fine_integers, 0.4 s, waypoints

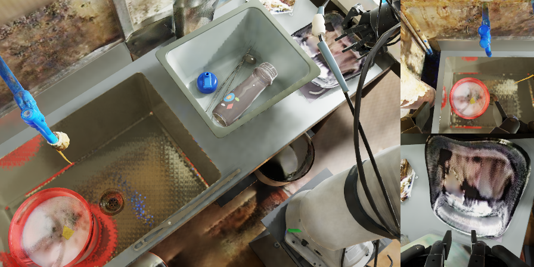R 291 -597 145, 36 22 -91, -93 1 -37, 32. L 353 323 397, 50 1 -87, 1 -100 0, 89. Camera 83 25 947, 27 -21 -94, -60 -80 0
29078,-59722,14491,-19517,18883,-1462,3181,35328,32290,39720,-30286,-121,-8142,8920

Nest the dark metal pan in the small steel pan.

20543,-59814,6447,-16737,20823,-6698,3173,35328,32290,39719,-30285,-121,-8142,8920
